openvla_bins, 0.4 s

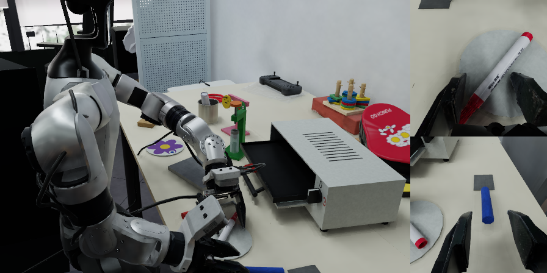R 53 202 611, 87 29 40, 27 40 -88, 39. L 50 183 777, 20 89 -41, -97 11 -23, 51. Camera 510, 0 -91 -42

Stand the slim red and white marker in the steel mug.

128 128 128 128 128 128 124 128 128 128 127 129 128 140
